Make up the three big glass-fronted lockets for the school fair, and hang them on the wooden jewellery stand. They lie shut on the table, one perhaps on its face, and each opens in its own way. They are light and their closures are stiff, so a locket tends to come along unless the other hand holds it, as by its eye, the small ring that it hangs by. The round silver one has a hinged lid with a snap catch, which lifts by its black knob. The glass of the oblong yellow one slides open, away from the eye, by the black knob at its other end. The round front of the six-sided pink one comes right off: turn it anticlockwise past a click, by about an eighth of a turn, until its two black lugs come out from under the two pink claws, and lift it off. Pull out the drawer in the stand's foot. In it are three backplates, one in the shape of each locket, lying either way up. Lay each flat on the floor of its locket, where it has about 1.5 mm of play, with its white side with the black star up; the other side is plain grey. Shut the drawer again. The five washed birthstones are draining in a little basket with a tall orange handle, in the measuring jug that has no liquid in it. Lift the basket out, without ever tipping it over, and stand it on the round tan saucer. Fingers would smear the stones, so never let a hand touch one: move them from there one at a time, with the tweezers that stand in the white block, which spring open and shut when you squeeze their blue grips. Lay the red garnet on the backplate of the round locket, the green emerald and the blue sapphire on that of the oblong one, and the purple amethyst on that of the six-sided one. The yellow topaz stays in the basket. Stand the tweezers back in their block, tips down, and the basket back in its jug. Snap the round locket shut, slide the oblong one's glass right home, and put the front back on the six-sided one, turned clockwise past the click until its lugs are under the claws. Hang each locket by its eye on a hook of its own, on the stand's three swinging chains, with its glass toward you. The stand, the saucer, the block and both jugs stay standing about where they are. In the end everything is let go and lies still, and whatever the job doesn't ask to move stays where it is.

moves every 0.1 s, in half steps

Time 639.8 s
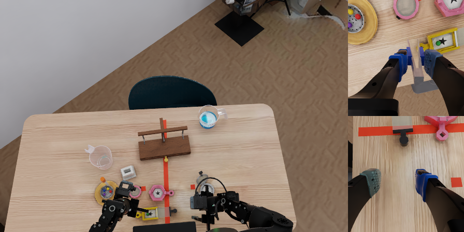C564 R516809299434576499501503600045e577737271 L459795304504596526597502477022e426748244

L448496524502492504500
L450496524502494502500
L443494531502494500500e475480514
L420492540504490504500e472476518
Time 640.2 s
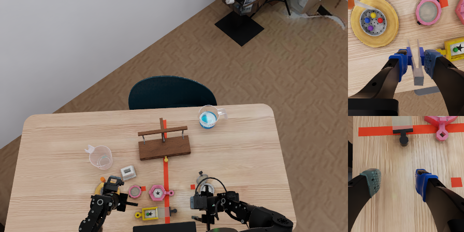C564 R516809299434576499501503600045e577737271 L449795308503596527598502482022e422745245

L446492528502494504500
L448494526502494502500
L450494526500496500500
L439494529502492504500
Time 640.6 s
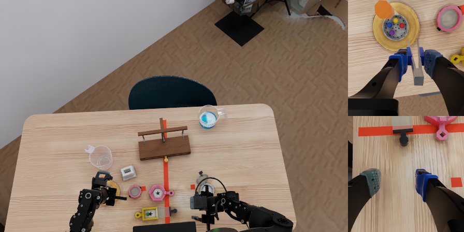C564 R516809299434576499501503600045e577737271 L437794314502596527599502486022e419743248

L452492526502494502500
L464494519
L475502516502496502500
L481510512
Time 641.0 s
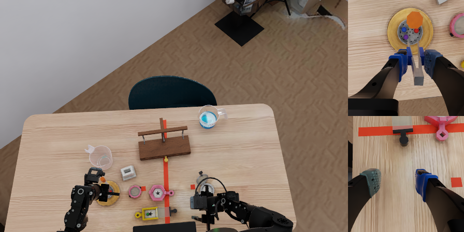C564 R516809299434576499501503600045e577737271 L431794316500596527599503488022e418742249

L487512509
L492512505
L494512505
L492514505500498500500
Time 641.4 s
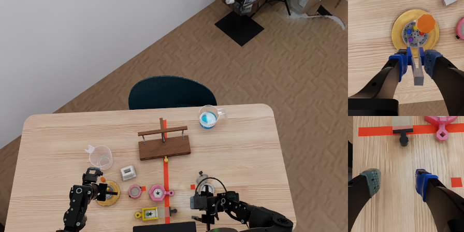C564 R516809299434576499501503600045e577737271 L429797317500596528599503489022e419743250

L491512507
L496508506
L500502504
hold
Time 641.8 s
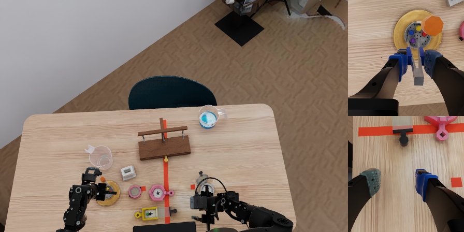C564 R516809299434576499501503600045e577737271 L428798318500596527599503490022e419743251

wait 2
L502506506
L503510508
L502514504
L502514500
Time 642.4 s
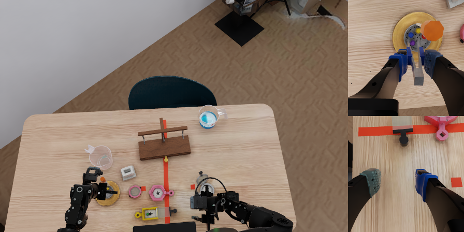C564 R516809299434576499501503600045e577737271 L428800319500596528599503490022e420744251

L500516496
L500512494
L499504492
L499500488
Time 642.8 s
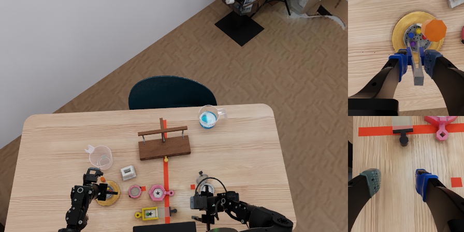C564 R516809299434576499501503600045e577737271 L428801318500596528599503490022e420744251

L499500488
L497498494
L496498498
L496498498
L496498498
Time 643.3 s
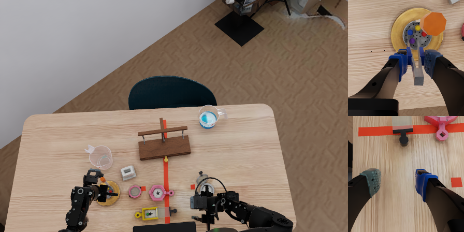C564 R516809299434576499501503600045e577737271 L428801317500596527599503489022e420744250

hold
hold
hold
hold
L500500500500500500490
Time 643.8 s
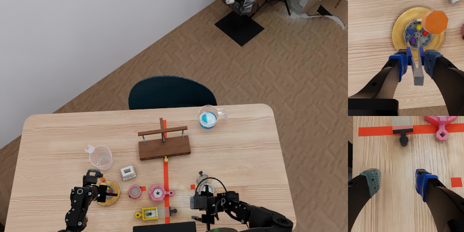C564 R516809299434576499501503600045e577737271 L428801317500596527599503489021e420744250

hold
L500500500500500500490
L500500500500500500490
L500500500500500500491
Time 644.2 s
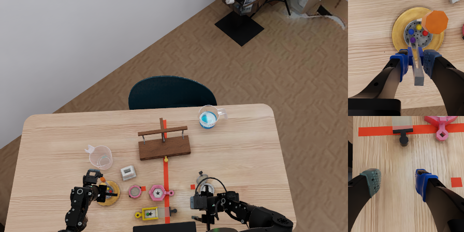C564 R516809299434576499501503600045e577737271 L428801317500596527599503489020e420744250

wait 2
L500476500
L500452500
L498462502
L496488500
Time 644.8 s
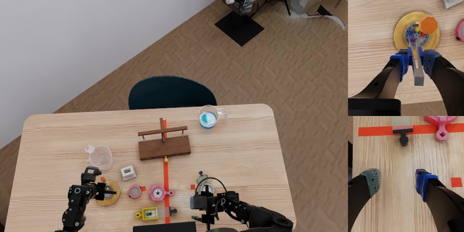C564 R516809299434576499501503600045e577737271 L428795318500596529599503489020e418742250

L498502496
L500502496
hold
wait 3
L530500500500508500490
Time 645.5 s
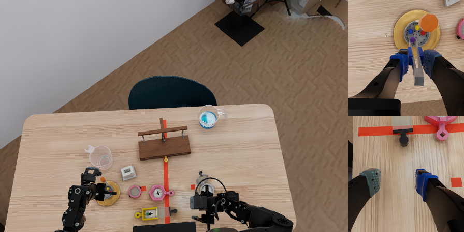C564 R516809299434576499501503600045e577737271 L428795317500596528599504489020e418742250

L560498501500516500490
L576498504502522498490
L578494508502522496490
L580494509502520498490
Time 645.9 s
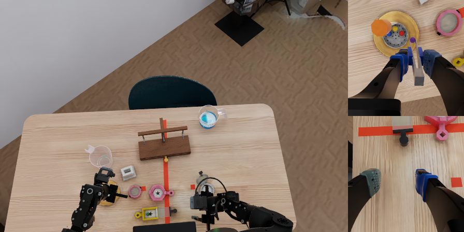C564 R516809299434576499501503600045e577737271 L441795316503596526597504476020e420745251

L575494510504520498490
L577494510504520496490
L578494508502520496490
L578492508502520496490
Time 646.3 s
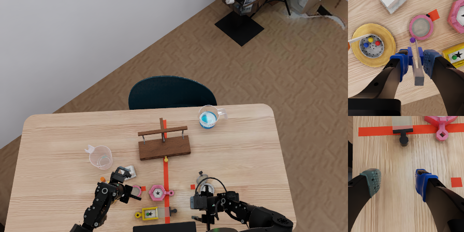C564 R516809299434576499501503600045e577737271 L455795316507596526593503464020e424748255

L577492510504520498490
L579492511504522498490e519512540
L578492508502520496490e517508542
L569490512502520498490
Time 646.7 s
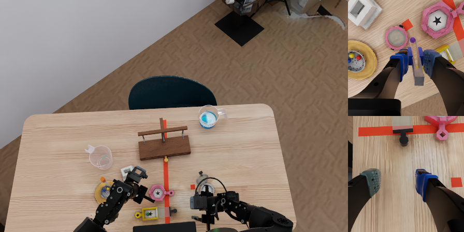C564 R516809299434576499501503600045e577737271 L468795316511596524588502452020e428751261

L563492511504518498490
L557494511504516498490
L546498506502512500490
L532498507500508500490
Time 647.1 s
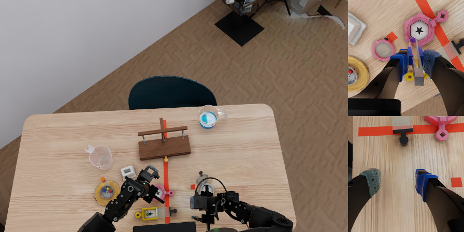C564 R516809299434576499501503600045e577737271 L477794317514596524583502444020e432753265

L524504506e500494522
L516512505502504500490e494492520
L510512505502506500490
L503512506
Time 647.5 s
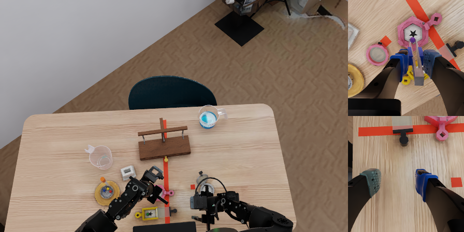C564 R516809299434576499501503600045e577737271 L480796317515596523582501442020e432752268

L508512505
L510514503502504500490
L512512503
L508508503
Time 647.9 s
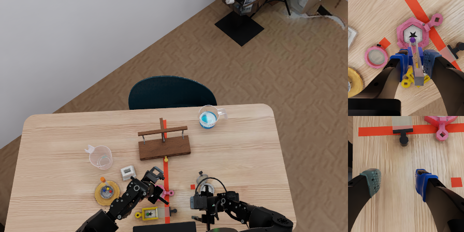C564 R516809299434576499501503600045e577737271 L481799317515596523581502442020e433753268

L506502502e499496510
L506500502e497496508
L502500504
L500498506
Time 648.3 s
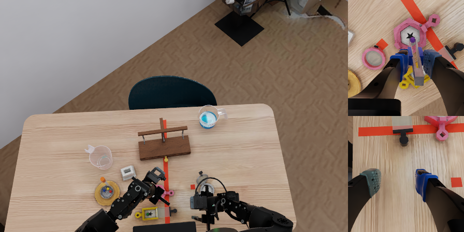C564 R516809299434576499501503600045e577737271 L482799317515596523581501441020e433753269

L500500506
L500500504
hold
hold
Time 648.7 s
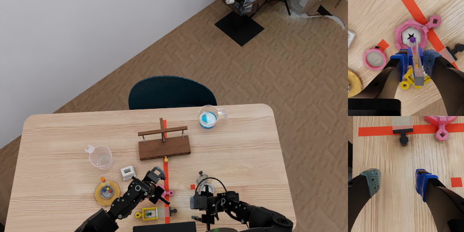C564 R516809299434576499501503600045e577737271 L482799317515596523581502441020e433752269

hold
L500504506
L499508510
L499510510
L504510502
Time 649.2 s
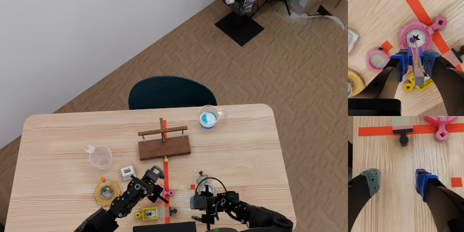C564 R516809299434576499501503600045e577737271 L481801319514596524581503441020e433752269

L506512497
L506512495
L504508494
L504504494
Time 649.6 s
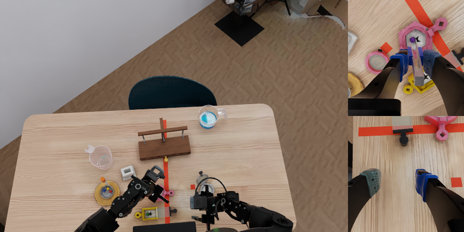C564 R516809299434576499501503600045e577737271 L481802319514596524581503441020e433753269

L504504494
L504504494
L504504494
L502502496
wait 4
L500500500500500500509
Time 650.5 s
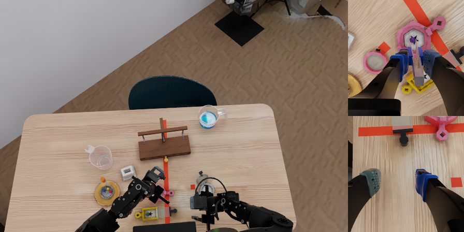C564 R516809299434576499501503600045e577737271 L482802318515596524581502441020e434753269

hold
hold
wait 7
L500468502
L500438506502500500509
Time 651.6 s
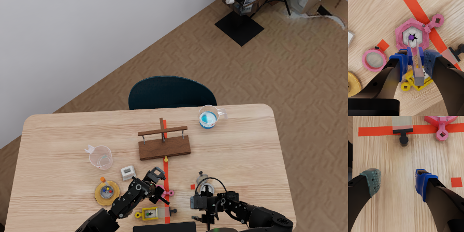C564 R516809299434576499501503600045e577737271 L482800317515596522581501441021e433752269

L471446510506500497500
L435474509508498495500
L410498499506496498500
L435504489
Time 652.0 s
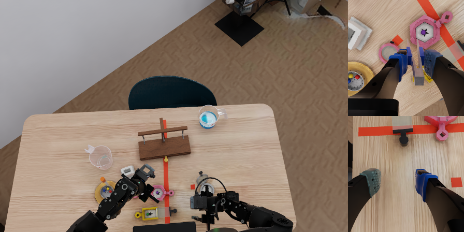C564 R516809299434576499501503600045e577737271 L472794319517595527581502441022e425748265

L439502489502498500500
L434498493504500496500
L412500493504498498500
L436502493
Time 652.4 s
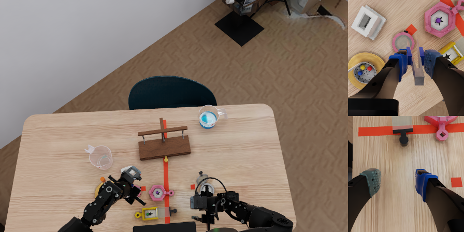C564 R516809299434576499501503600045e577737271 L461794318521593530580501440022e418742259

L436504493502496502500
L430502494504498498500
L410502493502496500500
L428504492
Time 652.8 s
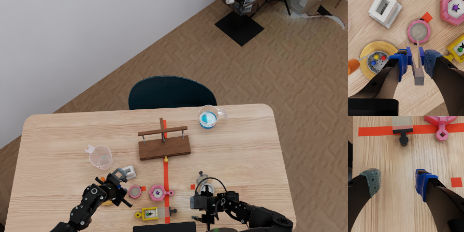C564 R516809299434576499501503600045e577737271 L449794317523592532580501440022e413735255

L430502494502496500500
L434498495
L426500494502496502500
L442500495502496500500
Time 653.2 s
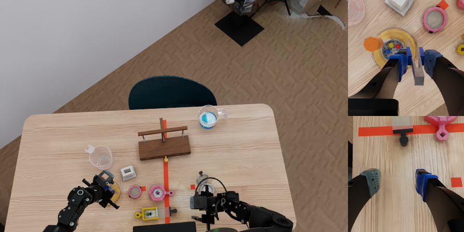C564 R516809299434576499501503600045e577737271 L439794316525591535580501440022e410729252

L456500496
L468508497502498500500
L478512498
L480514496
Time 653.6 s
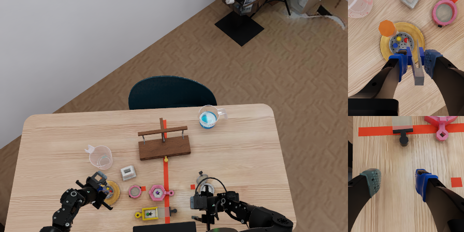C564 R516809299434576499501503600045e577737271 L434795316525590536581501441022e409728251

L484514497
L486512499
L488512497
L490512499
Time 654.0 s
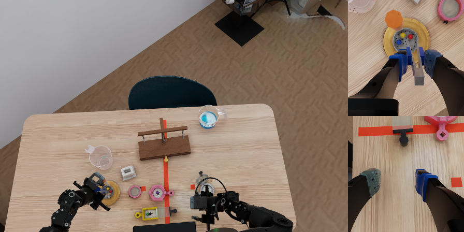C564 R516809299434576499501503600045e577737271 L431798315524590536581502441022e409728251

L490512499
L496506500
hold
hold
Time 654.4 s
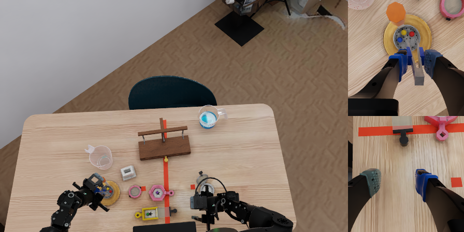C564 R516809299434576499501503600045e577737271 L430799315524590536581501441022e410729251

hold
L502504506
L501510508
L501506508
L501506508
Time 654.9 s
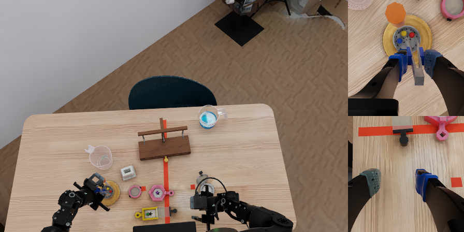C564 R516809299434576499501503600045e577737271 L430800315524590535581501441022e410730252

L501508508
L505506512
L509500517
L507498513
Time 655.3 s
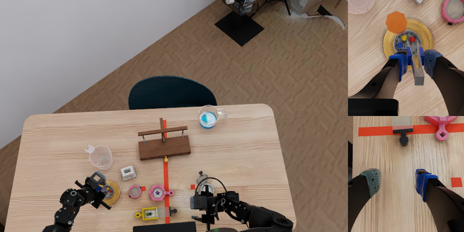C564 R516809299434576499501503600045e577737271 L431801317525590536581501441022e411732253

L502500506
hold
hold
hold
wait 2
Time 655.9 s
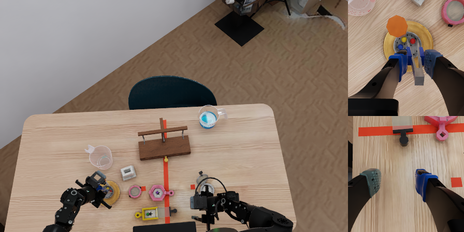C564 R516809299434576499501503600045e577737271 L431801318525590536581501441022e412733253

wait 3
L500500496500500500505
L500502494
L500502494500500500490
L498504494
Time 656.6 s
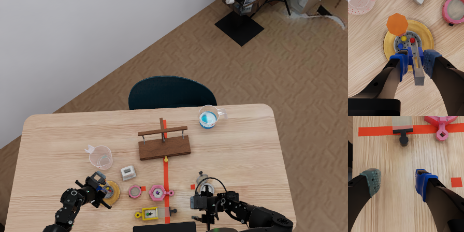C564 R516809299434576499501503600045e577737271 L431802317524590536581502442020e412733253

L500502496500500498490
L500500496500500498490
L500500496500500500491
L500500496
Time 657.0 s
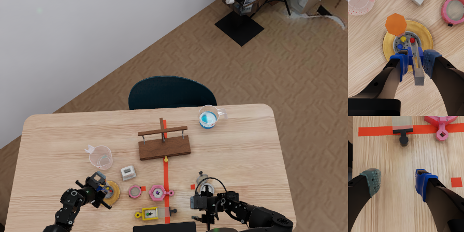C564 R516809299434576499501503600045e577737271 L431802317525590536581501441020e412733253

L498502496
L500476498
L500450500
L500456506
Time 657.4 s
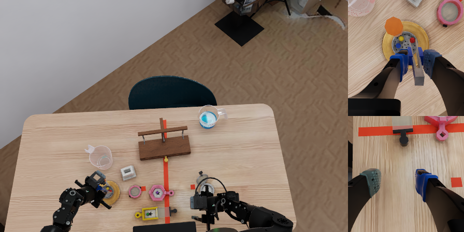C564 R516809299434576499501503600045e577737271 L432797317525590536581501441020e410730252

L496482504
hold
hold
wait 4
R520492504500510500500 L530498502502506498490
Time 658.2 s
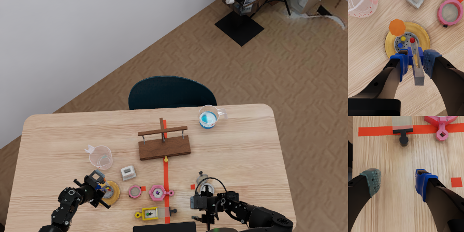C564 R516808299434575499502503600045e577737271 L432796317525590537581502441020e410729252

R538484505500520500500 L560498503502514498490
R554480504500526498500 L582498503502518496490
R540488499498518498500 L560498505502512496490
R540488499498518498500 L560496507502512496490
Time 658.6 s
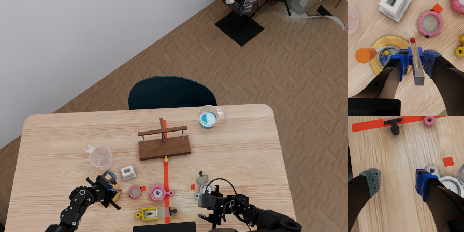C564 R523805301435575508516503599045e581731268 L443796317528590534576501435020e411732253

R544484502500522500500 L566498507502514498490
R554480502500526498500 L588496507504518494490
R540488497498516496500 L559496509504512496490
R538488497498516498500 L557494509502512496490
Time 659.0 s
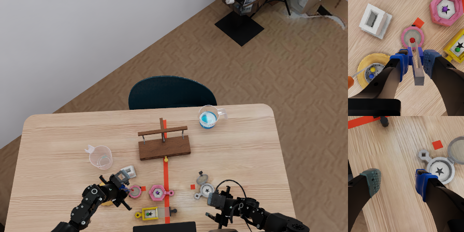C564 R531802301437576517530503595045e583725266 L455796317532589532570500428020e414737256

R544482502500522500500 L566496507502514498490
R556480503500526498500 L588494507504516496490
R538488499500516496500 L562494507504512496490
R538488497498516496500 L561494509504512496490
